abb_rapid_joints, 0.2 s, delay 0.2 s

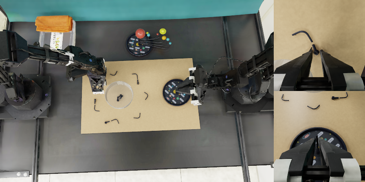R joints -2 0 79 -1 -49 1, 6 -178 53, 2 86 -51, 100 -3 -1, 1. L joints 11 10 37 0 42 -167, 64 155 17, 0 -1 -100, 100 -1 0, 12. Camera -303 -6 1066, 29 0 -96, -3 -100 -1
T_ROB_R: MoveAbsJ [-1.8,0.4,79.4,-0.5,-49.1,1.3], vmax, fine, tool0;
T_ROB_R: g_MoveTo 0.7;
T_ROB_L: MoveAbsJ [11.4,10.1,37.0,-0.2,42.4,-167.3], vmax, fine, tool0;
T_ROB_L: g_MoveTo 11.8;

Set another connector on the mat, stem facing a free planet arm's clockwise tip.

T_ROB_R: g_MoveTo 0.0;
T_ROB_L: g_MoveTo 23.7;
